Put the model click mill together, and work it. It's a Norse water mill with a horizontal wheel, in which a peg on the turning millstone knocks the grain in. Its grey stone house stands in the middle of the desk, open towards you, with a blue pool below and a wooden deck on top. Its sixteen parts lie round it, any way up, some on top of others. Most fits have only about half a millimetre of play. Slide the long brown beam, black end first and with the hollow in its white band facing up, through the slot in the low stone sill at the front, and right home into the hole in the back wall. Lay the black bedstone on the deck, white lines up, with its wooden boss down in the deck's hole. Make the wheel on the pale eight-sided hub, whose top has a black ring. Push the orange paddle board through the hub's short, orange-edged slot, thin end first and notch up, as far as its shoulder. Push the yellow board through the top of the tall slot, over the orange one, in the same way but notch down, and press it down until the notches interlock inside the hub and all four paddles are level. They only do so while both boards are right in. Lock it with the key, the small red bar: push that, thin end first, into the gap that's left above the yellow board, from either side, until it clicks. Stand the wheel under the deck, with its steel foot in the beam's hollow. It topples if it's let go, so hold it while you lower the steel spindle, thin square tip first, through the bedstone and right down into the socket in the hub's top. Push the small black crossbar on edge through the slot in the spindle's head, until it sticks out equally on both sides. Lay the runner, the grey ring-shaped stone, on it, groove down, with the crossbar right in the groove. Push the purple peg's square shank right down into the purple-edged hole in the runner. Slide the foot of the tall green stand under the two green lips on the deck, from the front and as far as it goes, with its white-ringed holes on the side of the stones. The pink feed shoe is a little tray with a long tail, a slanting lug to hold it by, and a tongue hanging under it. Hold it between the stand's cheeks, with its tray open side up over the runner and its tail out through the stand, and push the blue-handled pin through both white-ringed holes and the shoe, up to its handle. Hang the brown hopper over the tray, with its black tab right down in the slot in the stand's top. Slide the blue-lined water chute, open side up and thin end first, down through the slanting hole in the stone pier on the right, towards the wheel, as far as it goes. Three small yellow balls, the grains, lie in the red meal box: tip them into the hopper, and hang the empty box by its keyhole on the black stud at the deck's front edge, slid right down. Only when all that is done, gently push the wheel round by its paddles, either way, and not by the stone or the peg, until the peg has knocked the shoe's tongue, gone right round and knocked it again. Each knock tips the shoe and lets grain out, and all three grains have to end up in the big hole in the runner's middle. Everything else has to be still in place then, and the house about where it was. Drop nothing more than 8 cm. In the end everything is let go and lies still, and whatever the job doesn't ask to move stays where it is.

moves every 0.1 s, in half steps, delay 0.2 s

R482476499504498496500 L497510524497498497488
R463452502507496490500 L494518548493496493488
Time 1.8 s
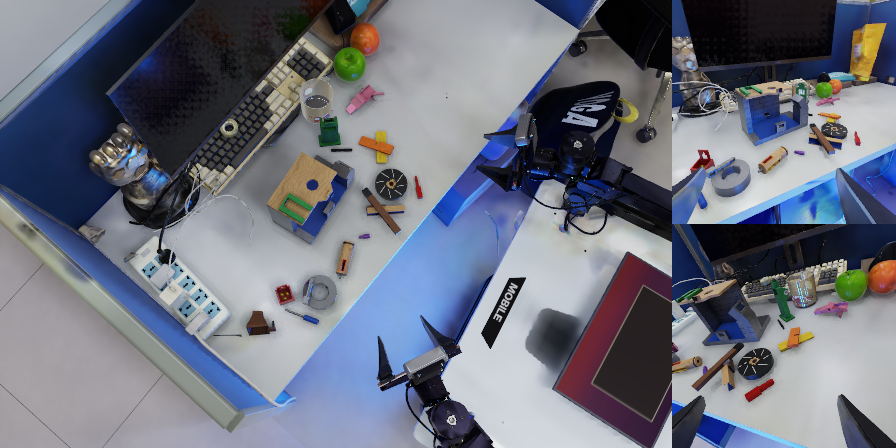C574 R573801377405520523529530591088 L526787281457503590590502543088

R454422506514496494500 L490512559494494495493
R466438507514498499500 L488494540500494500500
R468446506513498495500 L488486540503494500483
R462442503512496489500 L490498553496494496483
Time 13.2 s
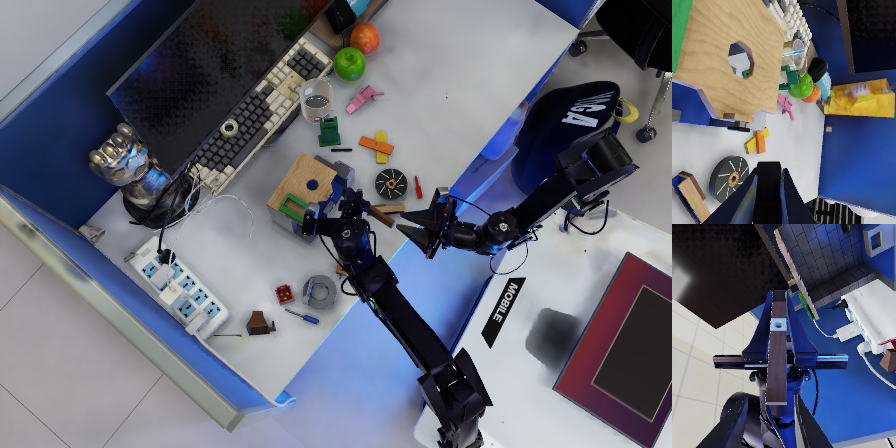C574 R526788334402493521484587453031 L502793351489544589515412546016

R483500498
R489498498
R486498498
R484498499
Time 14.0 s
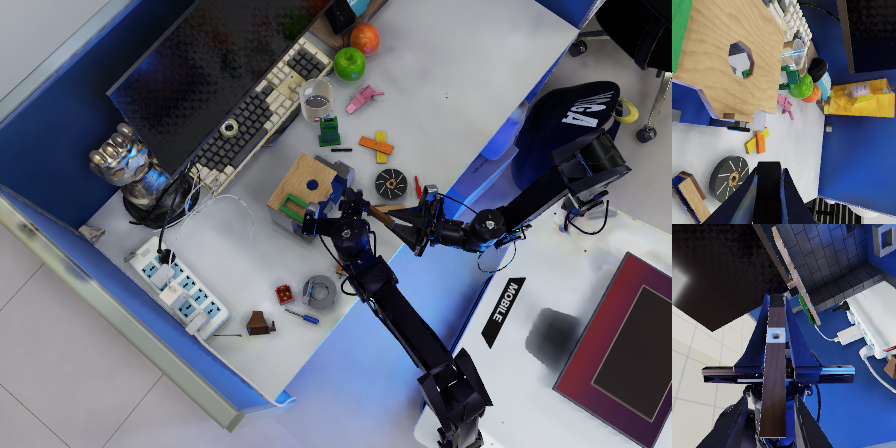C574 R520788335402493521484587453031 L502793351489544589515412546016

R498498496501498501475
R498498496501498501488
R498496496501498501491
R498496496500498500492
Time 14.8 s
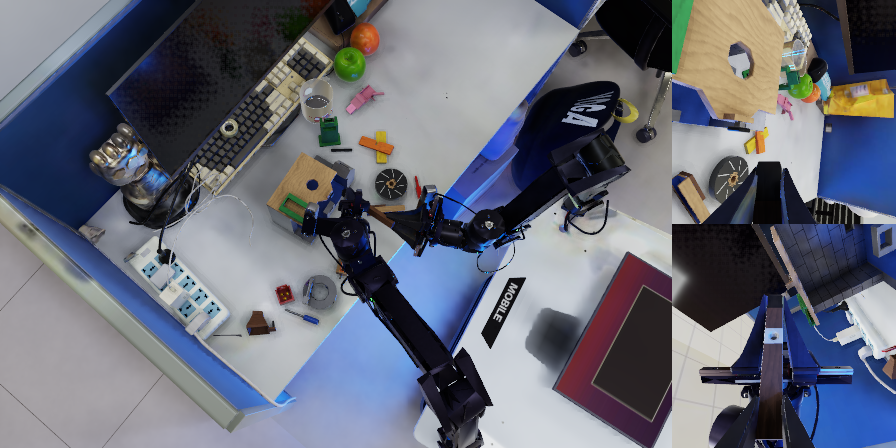C574 R520788335402494520485587454015 L501793351489544589515412545016

hold
L500500500500500500514
L500500500500500500512
L501500501500500500508
R502500507
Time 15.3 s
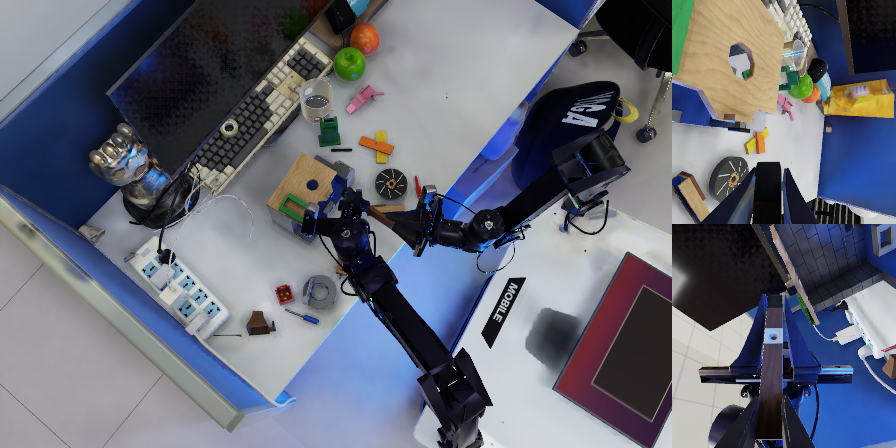C574 R520788334402494519485587453015 L501793351489544589515412545022

R502502507
R502502507
R502502504 L500492479
R502502504 L504484460
L505474453
L506474452
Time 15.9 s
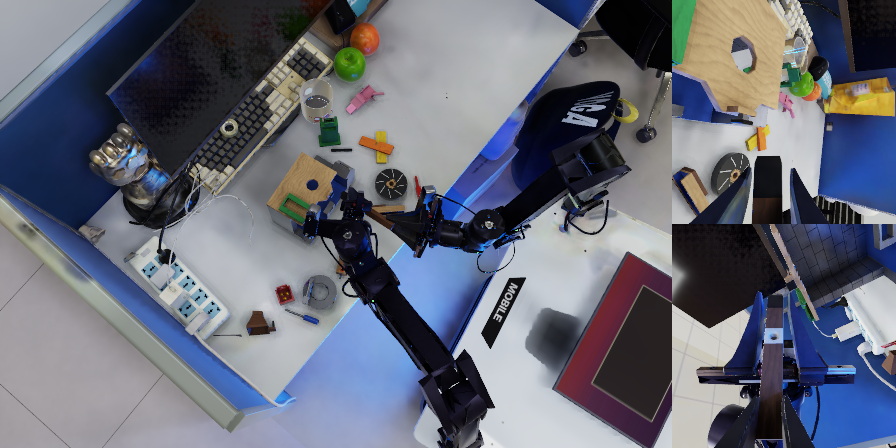C574 R519788334402494518486587453015 L502792349489544589515412546026

R500512503511500494490 L504476442492502509500
R501526501523500486490 L500474435487502518500
R500528500525500485490 L499478445490502517500
R500528500530498482490 L495484446487500523500
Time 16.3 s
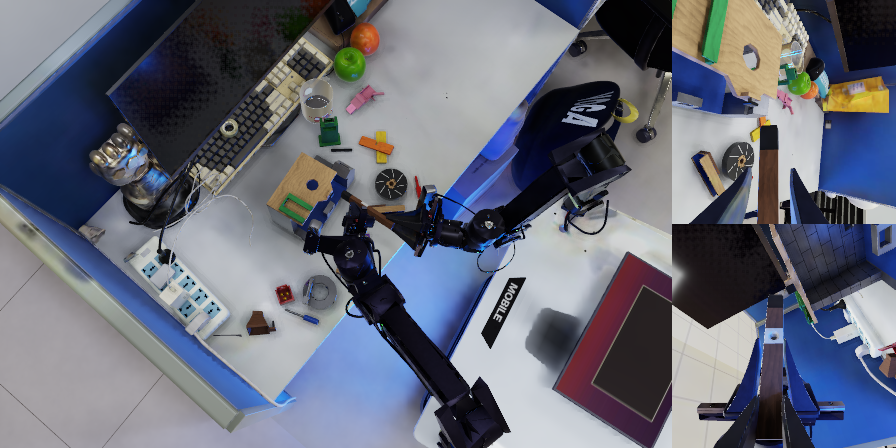C574 R520789335402495519487589457015 L503786339487545588519414547026

R500530500534496480490 L494484441482500529500
R499530499537494477490 L491478438479500535500
R498528496540494477490 L491482441479500538500
R498528496540494477490 L492486444478500536500
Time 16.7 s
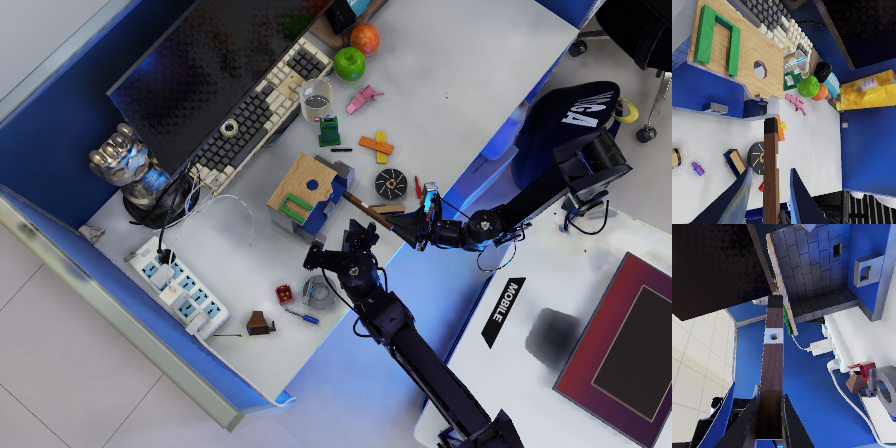C574 R520794335402503518498596474015 L502780328480549585533422553026

R498526496540494477490 L492486447478500536500
R498524496540494477490 L492484447478500536500
R500524497540494477490 L490484445478500536500
R500524497538494475490 L490484445478500536500
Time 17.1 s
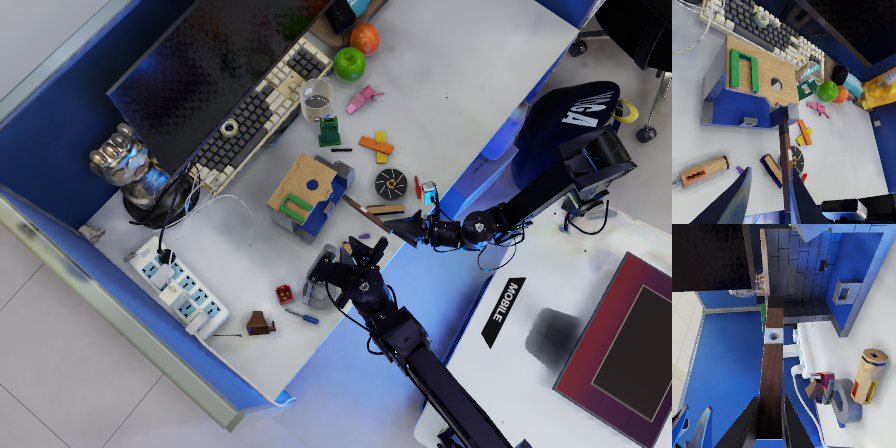C574 R520799334402513516513599498015 L501775318468552579550439561026

R501524496538494475490 L490484445478502536500
R501524496540494477490 L490484445478502536500
R501524499540496477490 L492484444478500536500
R500524500540496477490 L491482441478500536500
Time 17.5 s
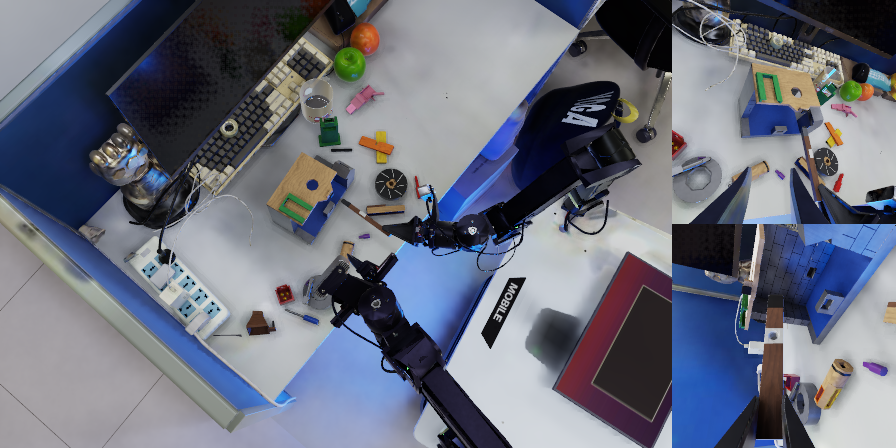C574 R520803334404523516527594521015 L499771308456551573564460566026

R501526501540496477490 L490478440478500536500
R501526501540496477490 L488476435479500535500
R500526503537496477490 L490474431480500534500
R502518504528498485490 L493484451484502523500
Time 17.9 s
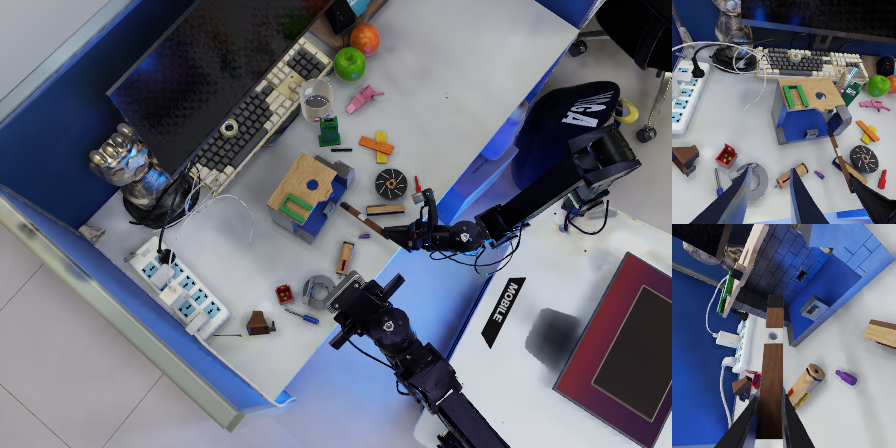C574 R520807333407532520537582544015 L498765297444547568571484569026

R503520503529498483490 L498498479489502509500
R501522501534498480490 L500510494494502500500
R501526501538496475490 L500508500
R502528504540496477490 L500504500
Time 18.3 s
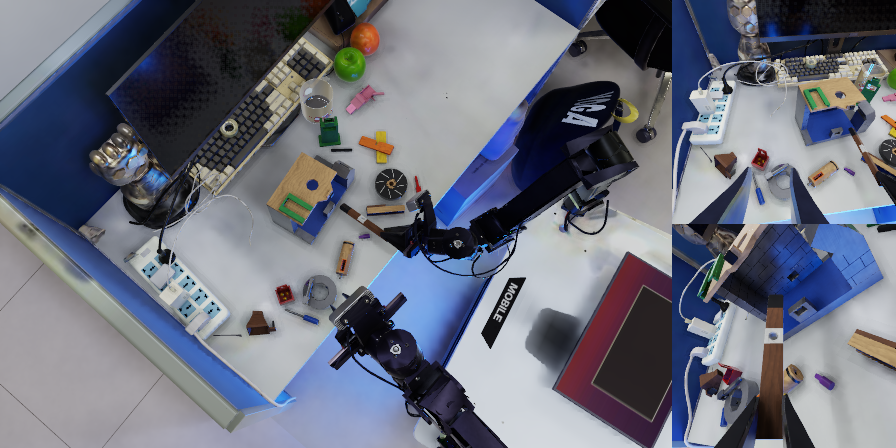C574 R520810333411538524544568559015 L496762289438544565572499569026

R503528506540496477490 L500504500
R503526506541498475490 L500504503
R502526504541498475490
R503528506541496475490
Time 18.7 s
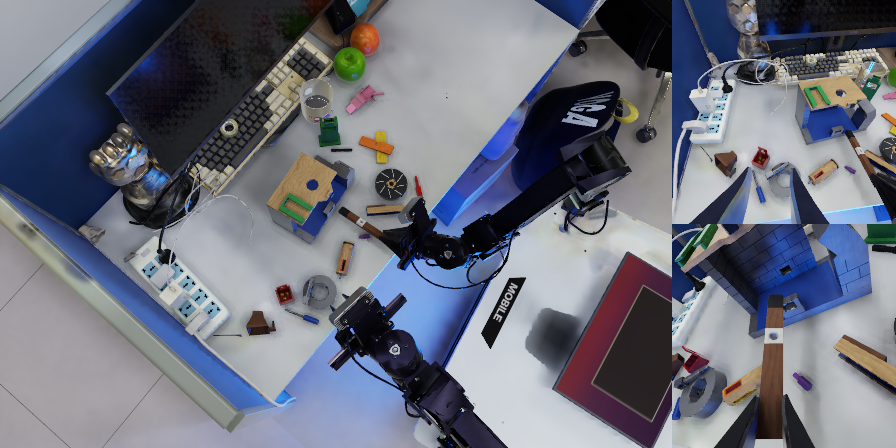C574 R520815333415544530550546574015 L496762289438545565572499569026

R503532508541496475490
R500528508539498478490
R502518507528498485490
R498512509518500492490
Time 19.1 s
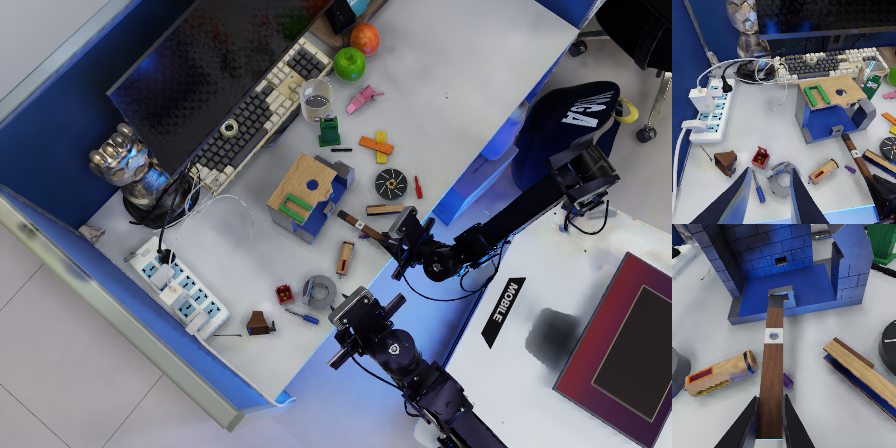C574 R519820333421548538552519583015 L496762289439545565572499569026

R492510512513502495490
R491510513513502495490
R489506515511502497490
R491506513511502497490
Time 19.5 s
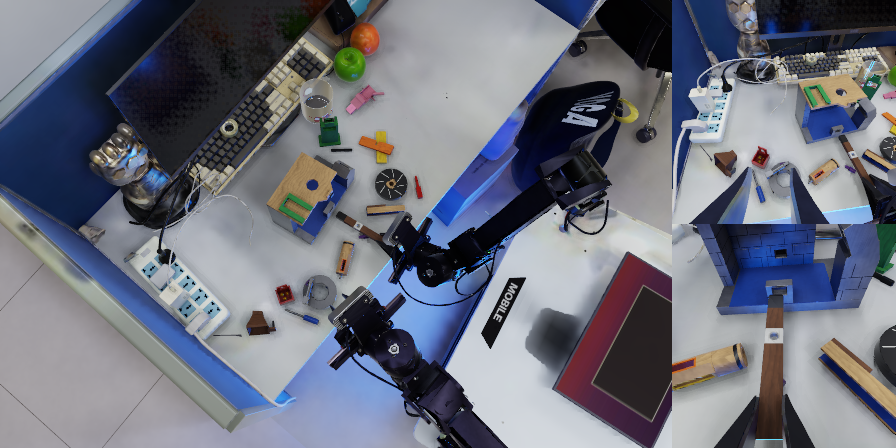C574 R518823334423548542552508585015 L496762289439545565572499569026

R489506512510502495490
R495504509507502498490
R499502507
R500502506
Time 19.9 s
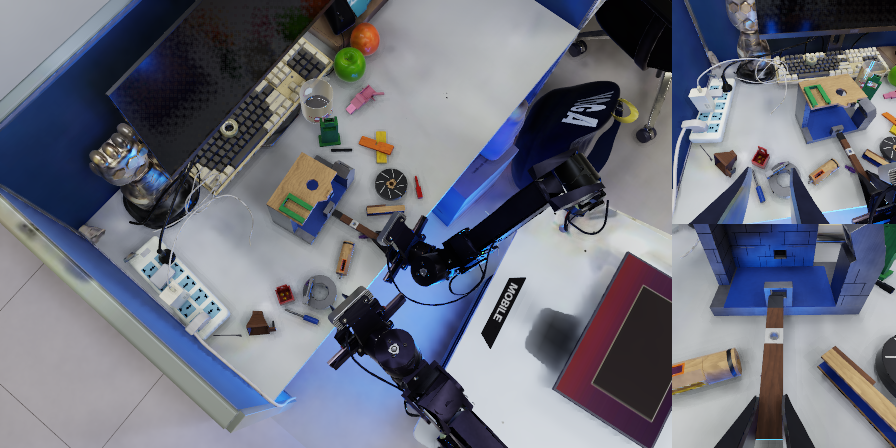C574 R516825335424548544551502586015 L496762289439545565572499569026

R500500506
R502500507
R502500507
R502500504
